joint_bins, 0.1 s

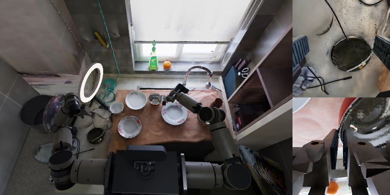R joints 5 104 129 36 -62 40 -129, 581 -107 76, 50 10 -86, 0 99 12, 6. L joints -141 -65 125 -115 -65 132 -61, 383 440 110, 0 -1 -100, -3 -100 1, 76. Camera -86 -21 1238, 50 3 -87, 3 -100 -2

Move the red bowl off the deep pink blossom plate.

128 128 128 128 128 128 128 0 128 128 128 128 128 128 128 255
